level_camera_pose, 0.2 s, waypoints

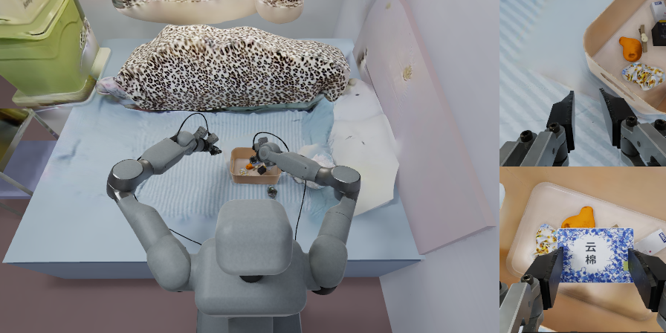R 52 1244 784, -13 91 40, 96 1 30, 54. L -155 1193 816, 40 83 39, 70 0 -71, 22. Camera 1383, 1 86 51, 100 -1 0
R513811446487591540596501530054 L461798454540583539570500429022

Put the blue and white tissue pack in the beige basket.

R508824453489591539596500528048 L461798454540583539570500429023
